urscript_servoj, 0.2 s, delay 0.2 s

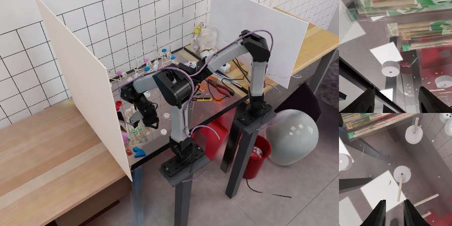R joints 49 98 58 -19 -7 -6, 249 87 86, 24 45 -86, 84 -53 -5, 17. L joints 10 94 55 -62 16 -56, 223 222 71, -14 -31 -94, 92 -38 -1, 44. Camera -520 706 1072, 55 -42 -73, -61 -79 0
servoj([0.8534, 1.7143, 1.0052, -0.3387, -0.1188, -0.1069]) # right
rq_move(206) # right
servoj([0.1797, 1.6437, 0.9535, -1.0857, 0.2853, -0.9707]) # left
rq_move(131) # left

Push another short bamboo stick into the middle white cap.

servoj([0.8894, 2.0602, 1.5412, -0.9242, -0.0139, -0.0096]) # right
rq_move(203) # right
servoj([0.2144, 1.6101, 0.9485, -1.1342, 0.2681, -0.8950]) # left
rq_move(130) # left
